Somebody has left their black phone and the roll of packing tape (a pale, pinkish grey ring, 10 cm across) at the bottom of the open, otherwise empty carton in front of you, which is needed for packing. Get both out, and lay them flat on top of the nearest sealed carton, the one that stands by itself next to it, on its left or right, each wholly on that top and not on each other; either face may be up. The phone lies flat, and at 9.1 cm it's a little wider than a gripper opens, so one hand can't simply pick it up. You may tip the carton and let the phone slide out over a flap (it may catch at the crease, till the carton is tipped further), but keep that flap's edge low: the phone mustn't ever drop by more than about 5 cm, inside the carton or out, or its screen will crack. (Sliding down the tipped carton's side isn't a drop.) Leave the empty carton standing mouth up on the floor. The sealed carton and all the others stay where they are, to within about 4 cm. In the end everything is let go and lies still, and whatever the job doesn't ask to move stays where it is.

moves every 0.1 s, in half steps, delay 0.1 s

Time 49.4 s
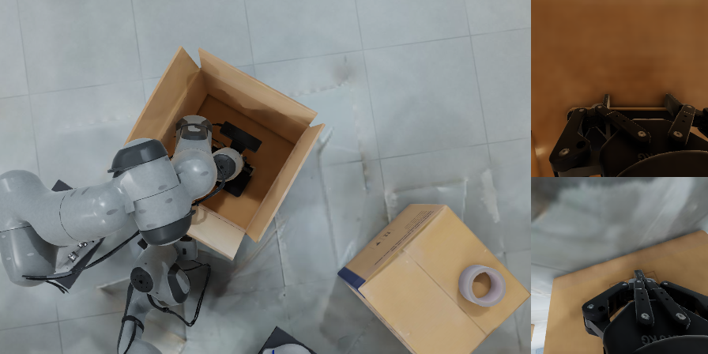C587 R459928245530579553430480569000e449813119 L490943283508599513587500450087e451780254

L483498468490500508500
L483500468490500508500
L484500467489500506500
L489498483495500503500
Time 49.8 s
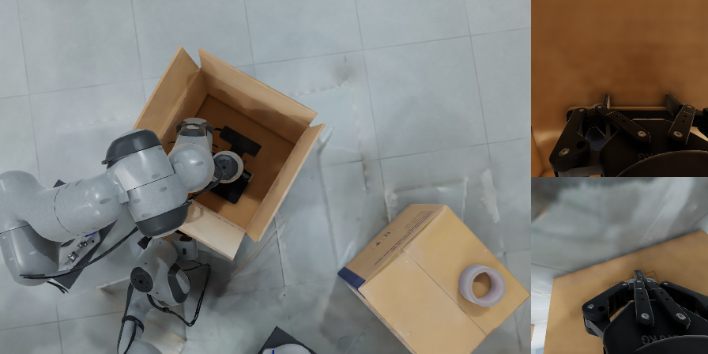C587 R459928245530579553430480569000e449813119 L487943277504600506587500450087e449778259

L486500483495502503500
L487500480494502506500
L487500480494500506500
L491498491
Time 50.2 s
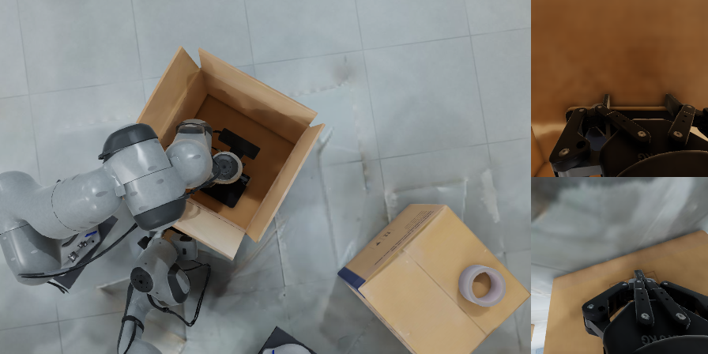C587 R459928245530579553430480569000e449813119 L486943274501600502586500450087e448777261

L492498489
L489498483496500502500
L488498482
L487498484
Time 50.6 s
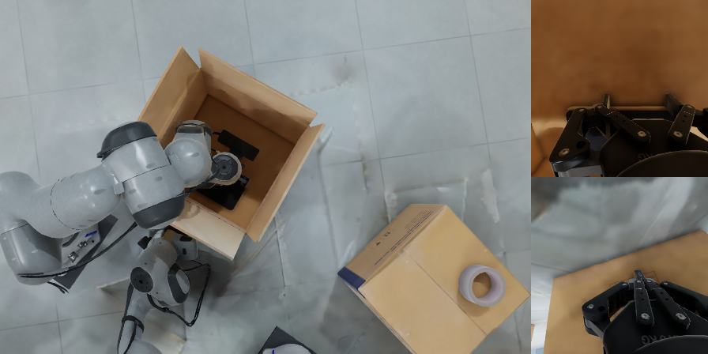C587 R459928245530579553430480569000e449813119 L485943272501600501587500450087e448777262

L491498491
L493498492
L495498498
L495498498
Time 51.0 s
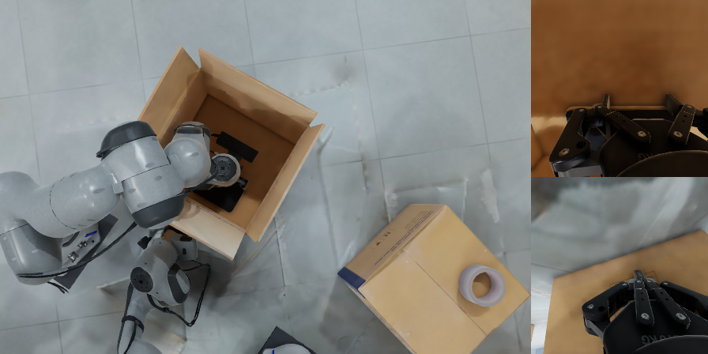C587 R459928245530579553430480569000e449813119 L484943270501600500587500450087e447776262

L495498498
L495498498
hold
hold
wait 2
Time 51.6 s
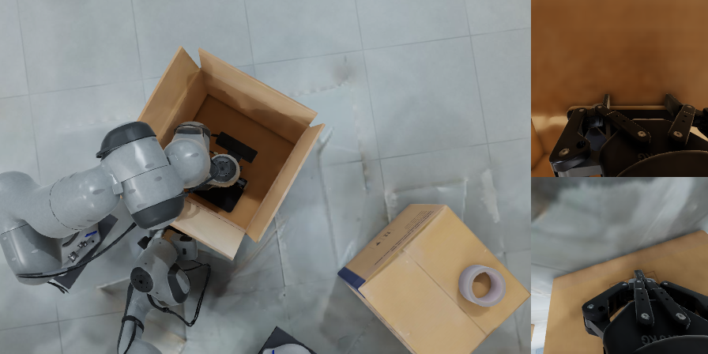C587 R459928245530579553430480569000e449813119 L483943270500600500587500450087e447776262

L497500495
L494502489
L494502489
L495502491
L496500493
L494500489
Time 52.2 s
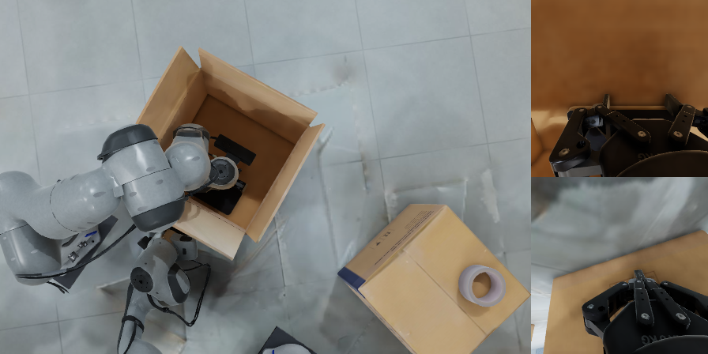C587 R459928245530579553430480569000e449813119 L482943268500600500587500450087e448776260

L495500487
L496500489
L495500491
L493500488
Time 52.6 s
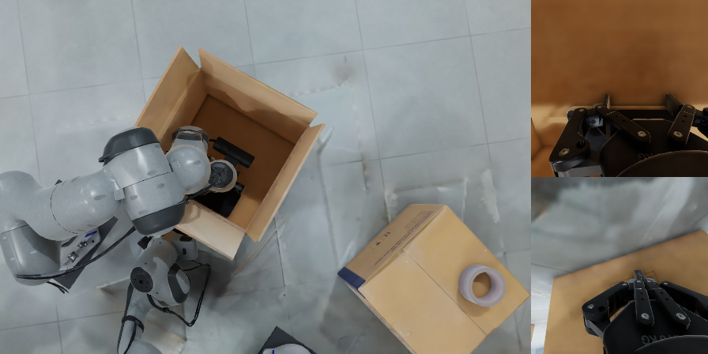C587 R459928245530579553430480569000e449813119 L481943266500600501587500450087e448776259

L490502482
L489502481
L490502478
L488502475
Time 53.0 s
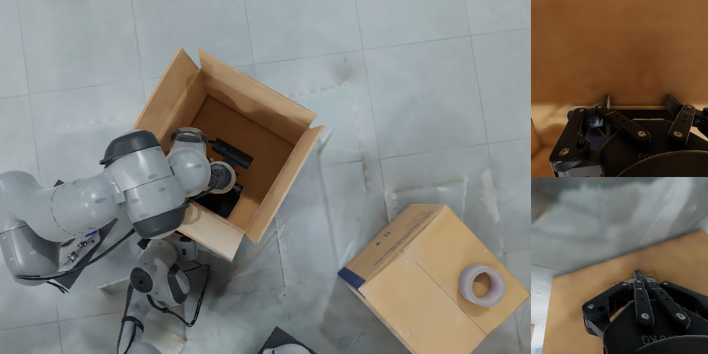C587 R458928244530579553430480569000e449812119 L480943266501600501587500450087e449776257

R502500504 L485502472
R505500504 L500500500500500500500
R505500504 L500500500
R506500506
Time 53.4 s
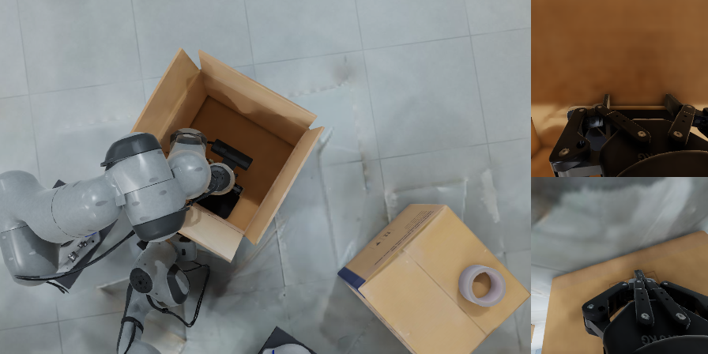C587 R458928244530579553430480569000e449812119 L480943265501600502587500450087e449776256

R506500506
R506500506
R506500506 L501504497496500502500
R506500506 L501506497493498504500
R506500506 L498506496489494504500
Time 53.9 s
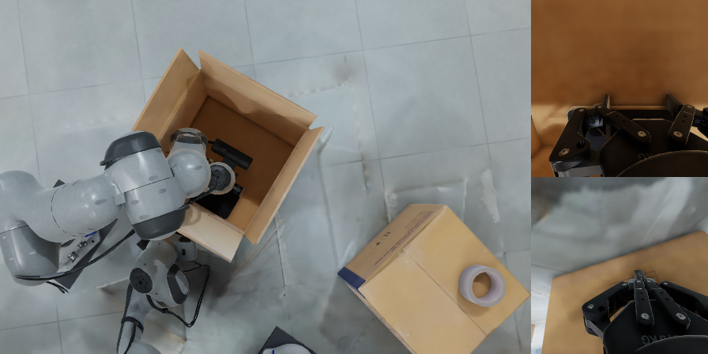C587 R458928244530579553430480569000e449812119 L480943265500600501587500450087e448776258

R506500506 L498504496489490504500
R506500506 L496504493492492502500
R506500506 L494504489498494501500
R506500506 L495504487
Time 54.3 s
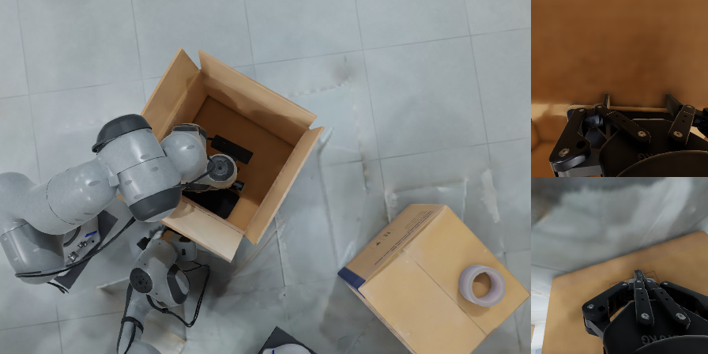C587 R458928244530579553430480569000e449812119 L480943266498600495589499455087e446776266

R506500506 L494504485
R506500506 L494504485
R506500506 L494504485
R506500506 L494504485
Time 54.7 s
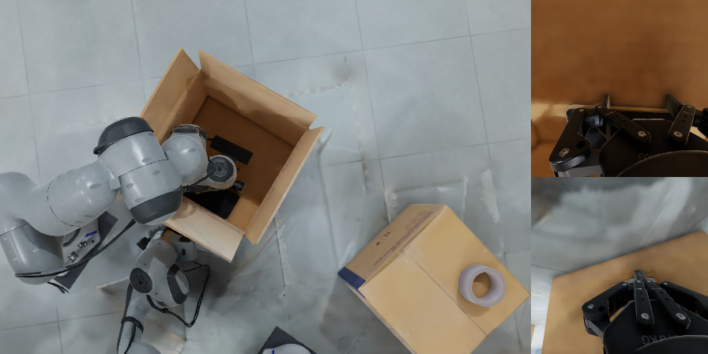C587 R458928244530579553430480569000e449812119 L480943266499600496590499456087e446776264

R506500506 L494504485
R506500506 L494504485
R506500506 L494504485
R506500506 L494504485
R506500506 L494504485
R506500506 L492504482
R506500506 L491504480
R506500506 L491502480
R506500506 L491498480
R506500506 L491496480
R506500506 L491492480
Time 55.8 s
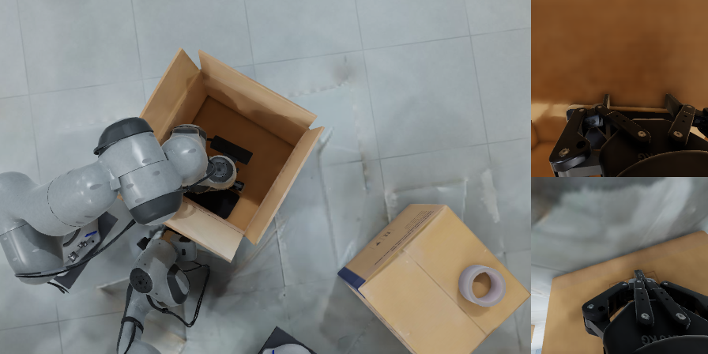C587 R458928244530579553430480569000e449812119 L480943266499600496590499456087e446775264

R506500506 L491492480
R506500506 L488494479
R506500506 L488494479
R506500506 L488494479
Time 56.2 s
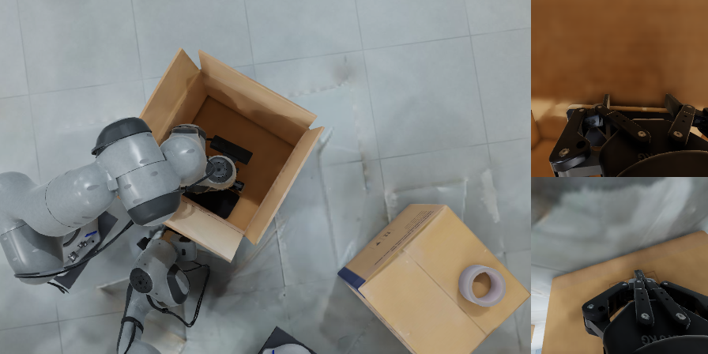C587 R458928244530579553430480569000e449812119 L480941266500600496590499456087e446774264

R506500506 L488494479
R506500506 L489494481
R506500506 L489498481498498505500
R506500506 L489502481500498509500
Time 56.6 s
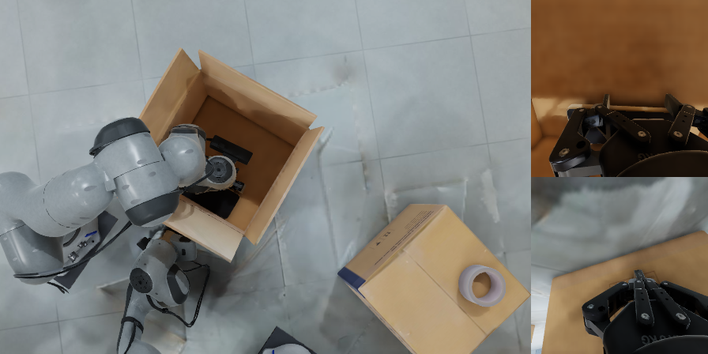C587 R458928244530579553430480569000e449812119 L480939266499600497590499456087e445773263

R506500506 L489506481500500509500
R506500506 L489506481500500509500
R506500506 L489506481499498507500
R506500506 L490508482500498509500
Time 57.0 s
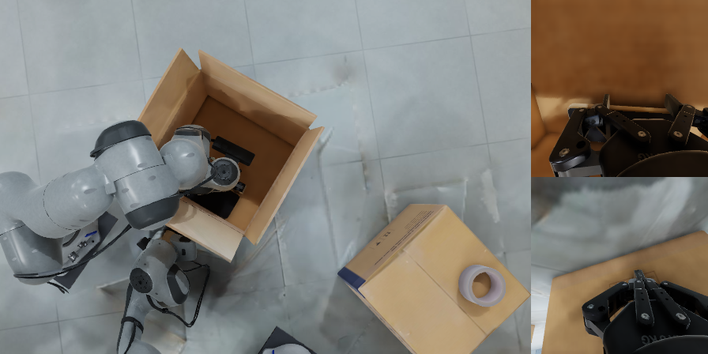C587 R458928244530579553430480569000e449812119 L480939266495600498589504455087e445772262

R506500506 L490508482500498509500
R506500506 L490508482502498508500
R506500506 L490508482501498506500
R506500506 L490508482501498506500
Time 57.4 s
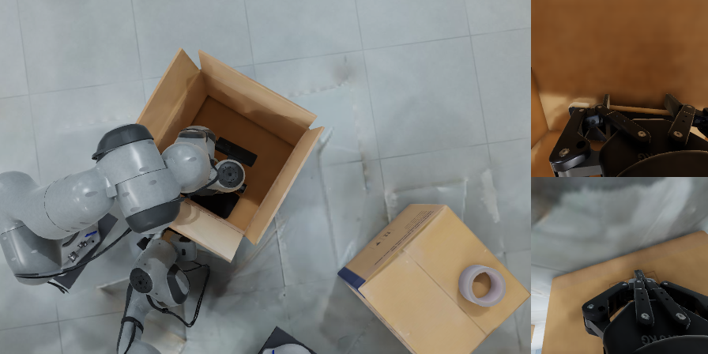C587 R458928244530579553430480569000e449812119 L480940266490600500589509455087e446772260

R506500506 L490508482500498509500
R506500506 L490510482500498509500
R506500506 L491508480501500506500
R506500506 L491506480500502504500
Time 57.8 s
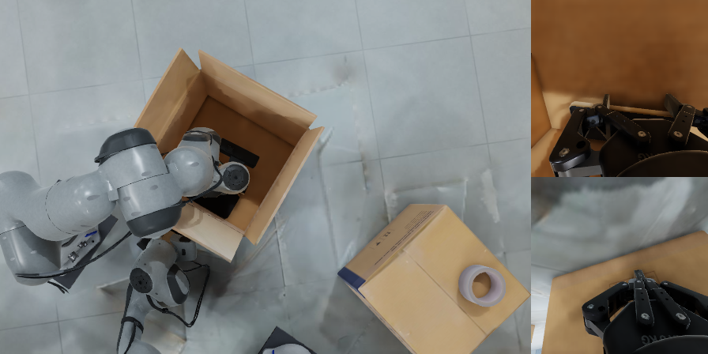C587 R458928244530579553430480569000e449812119 L480940266486599502588513455087e447773258

R506500506 L491504480499504503500
R506500506 L491504480499504503500
R506500506 L492502482499504503500
R506500506 L492502482500504504500
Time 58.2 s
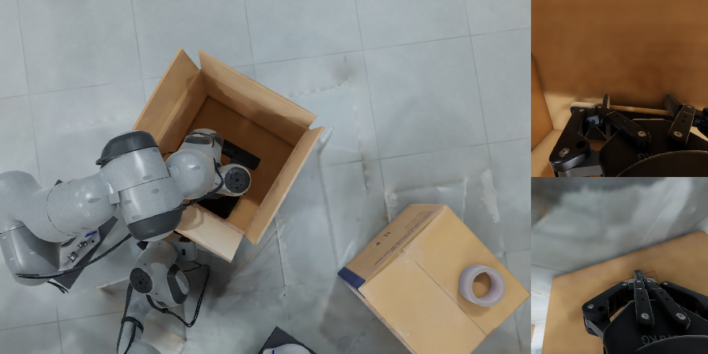C587 R458928244530579553430480569000e449812119 L479940265485599504587515452087e448773257

R506500506 L492502482498506505500
R506500506 L492502482497506504500
R506500506 L492502482499506503500
R506500506 L492500482498506501500
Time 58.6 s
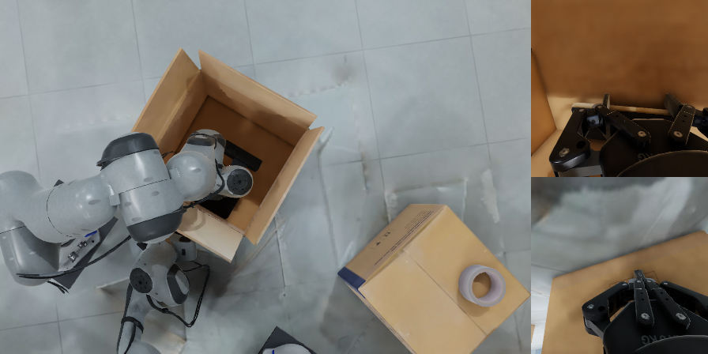C587 R458928244530579553430480569000e449812119 L480940265484599505585516450087e448773256

R506500506 L492500482496506502500
R506500506 L492500482495506503500
R506500506 L492500482493504504500
R506500506 L492500482493504504500
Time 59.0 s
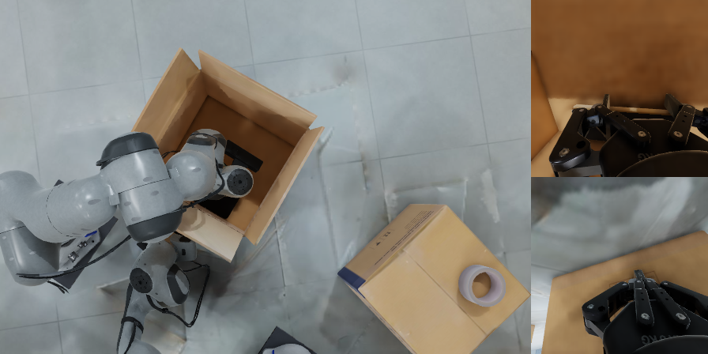C587 R458928244530579553430480569000e449812119 L480940266484599505584516448087e447772256

R506500506 L492500482493504504500
R506500506 L492500482495506503500
R506500506 L492500482496506505500
R506500506 L492500482494504506500
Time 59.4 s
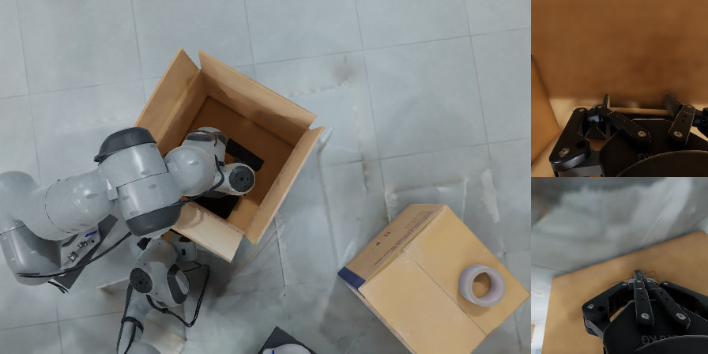C587 R458928244530579553430480569000e449812119 L480940266482598503582516446087e447772259

R506500506 L490500482491502505500
R506500506 L489498481491502505500
R506500506 L489498481493502504500
R506500506 L489498481494502506500
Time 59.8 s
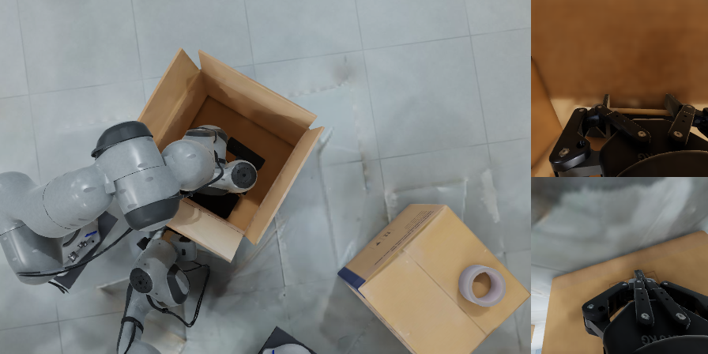C587 R458928244530579553430480569000e449812119 L480939266481598500582516445087e445772262

R506500506 L491498480493500504500
R506500506 L491498480491500505500
R506500506 L492498482491502505500
R506500506 L492498482491502505500
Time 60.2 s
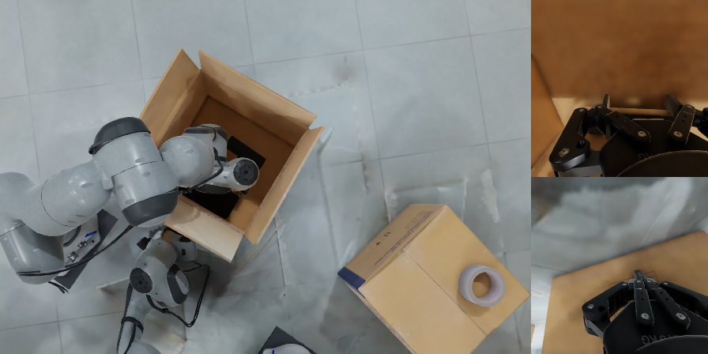C587 R458928244530579553430480569000e449812119 L480938265479598497582516444087e444772264

R506500506 L492498482493500504500
R506500506 L490496482
R506500506 L490494482
R506500506 L490494482496502505500
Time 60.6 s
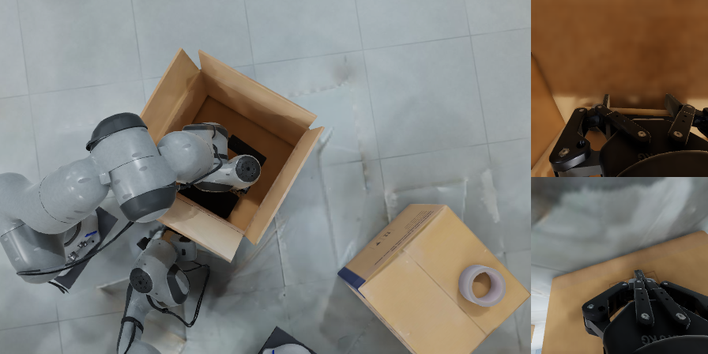C587 R458928244530579553430480569000e449812119 L480937265478597495581516444087e443771266

R506500506 L490494482496502505500
R506500506 L490494482496500505500
R506500506 L490496482495500503500
R506500506 L490496482495500503500
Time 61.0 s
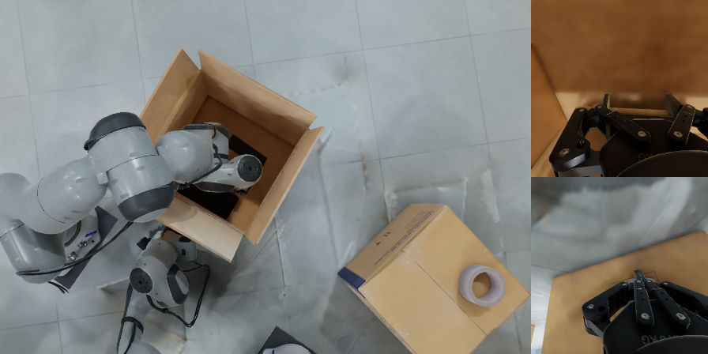C587 R458928244530579553430480569000e449812119 L479936265476597494581517444087e443770266

R506500506 L491498484
R506500506 L493500488
R506500506 L494500489
R506500506 L496500493
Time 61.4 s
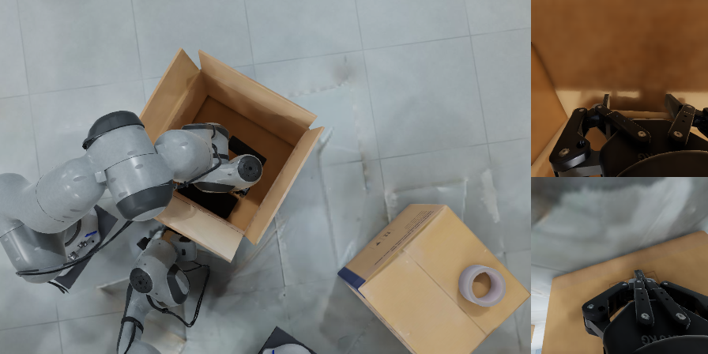C587 R458928244530579553430480569000e449812119 L479935263475597493581517444087e442770266

R506500506 L497500495
R506500506 L497500495
R506500506
R506500506
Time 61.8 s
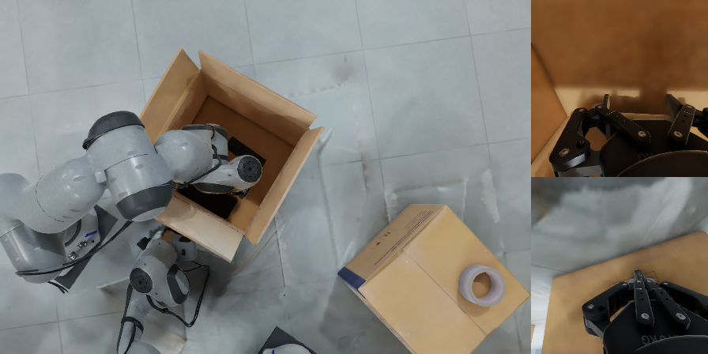C587 R458928244530579553430480569000e449812119 L478935262475596492581517444087e442770266

R506500506
R506500506
R506500506
R506500506 L502502499497500499500
R506500506 L500502496494500497500
R506500506 L499492494496496502500
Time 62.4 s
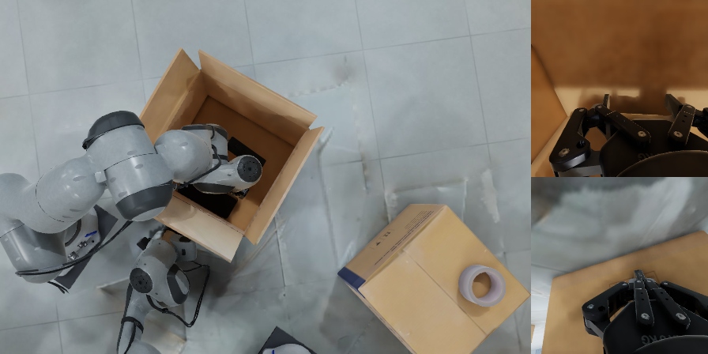C587 R458928244530579553430480569000e449812119 L478935262475596491581516443087e442769266

R506500506 L493482492501494506500
R506500506 L496472489504494511500
R506500506 L498472488504494511500
R506500506 L495476491504492511500
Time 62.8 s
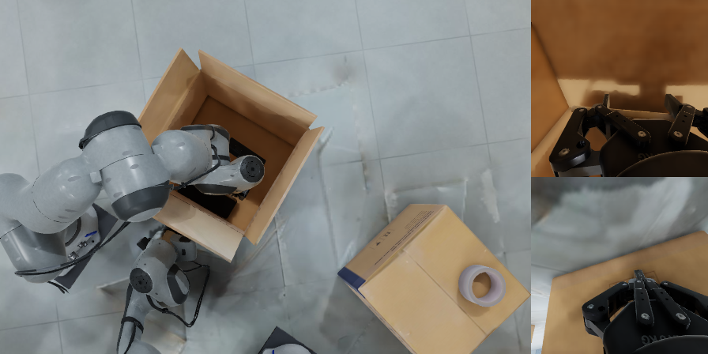C587 R458928244530579553430480569000e449812119 L477931260471595491582520446087e441767266

R506500506 L496478493505492509500
R506500506 L495484491506486506500
R506500506 L495492491507478505500
R506500506 L491498491509474504500
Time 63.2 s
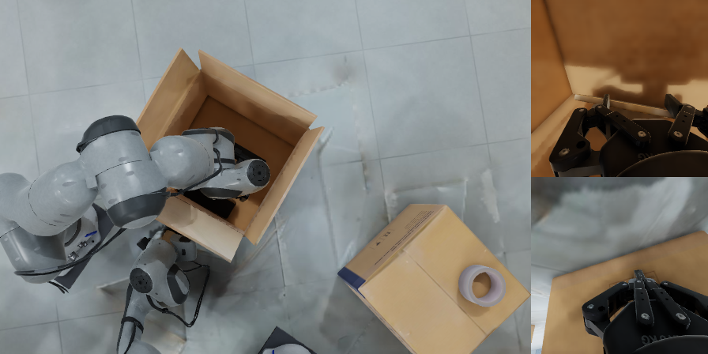C587 R458928244530579553430480569000e449812119 L476927258466594491585526455087e440764263

R506500506 L492498493511474503500
R506500506 L494496489510474501500
R506500506 L495496491508476502500
R506500506 L495498491508476502500
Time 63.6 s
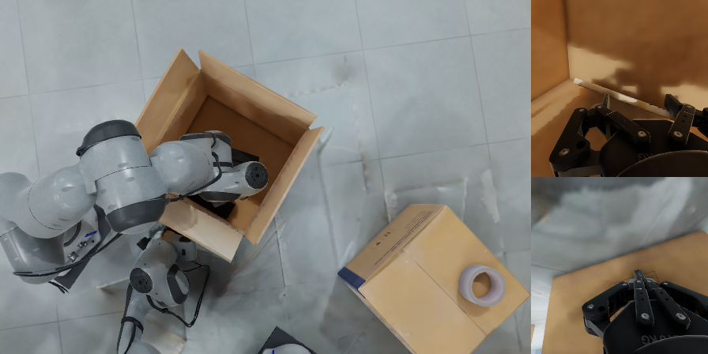C587 R458928244530579553430480569000e449812119 L475926256466594490592531474087e440763261

R506500506 L496496493509474504500
R506500506 L500496488508474502493
R506500506 L505496488505474502493
R506500506 L506496490504472500488
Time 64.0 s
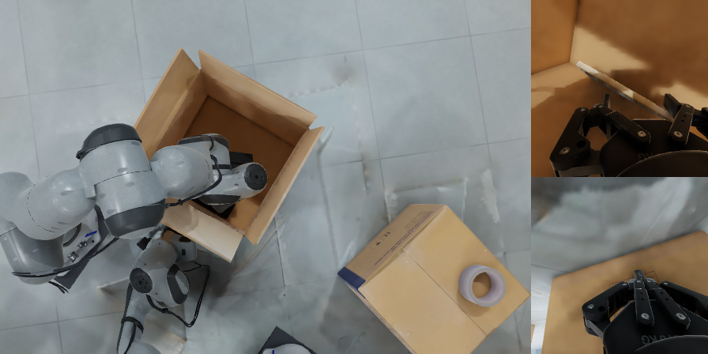C587 R458928244530579553430480569000e449812119 L474926254466593489594533493083e440762259

R506500506 L506498490504472500494
R506500506 L509496491503474501488
R506500506 L508498489503474501493
R506500506 L509498491503472501486
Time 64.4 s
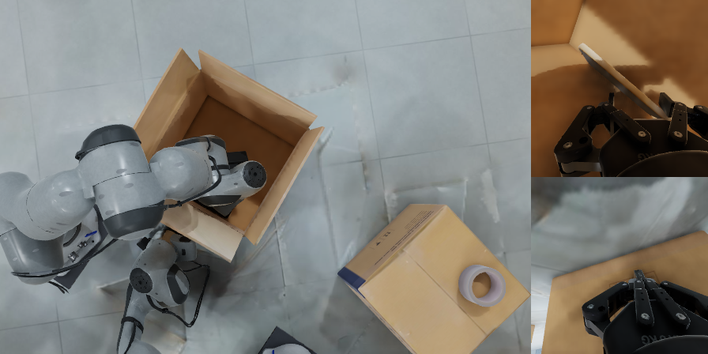C587 R458928244530579553430480569000e449812119 L476925252468594484593534513071e440761258

R506500506 L507498492504472503491
R506500506 L508498493504474503486
R506500506 L510498492502474504493
R506500506 L508500493502472504491
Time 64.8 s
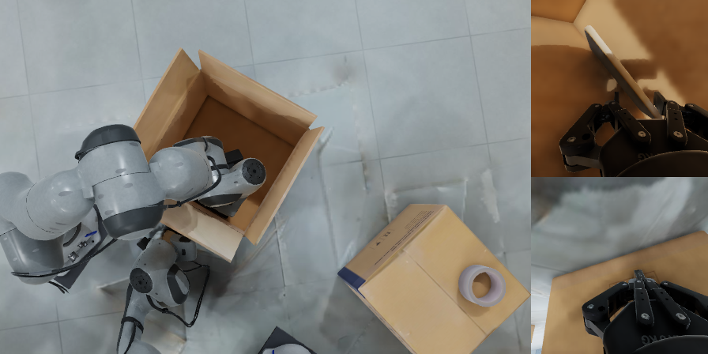C587 R458928244530579553430480569000e449812119 L477924250470593480588535532055e440761258

R506500506 L505502493502472504500
R506500506 L505502493504472503495
R506500506 L504504491504472503500
R506500506 L504504491504472503495
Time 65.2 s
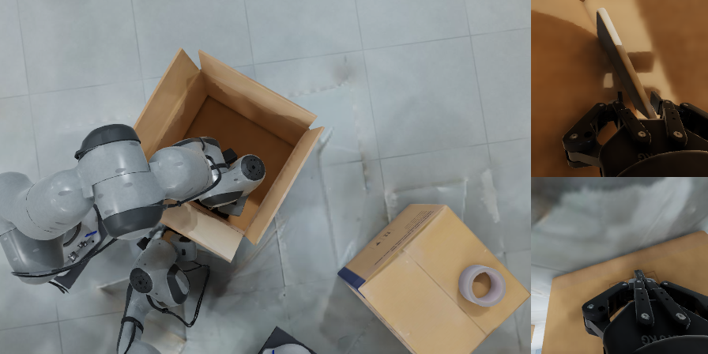C587 R458928244530579553430480569000e449812119 L478924249472593476579536550048e440761259

R506500506 L503502494502472504500
R506500506 L504502495502472504494
R506500506 L504504495503472505500
R506500506 L504504495503472505494
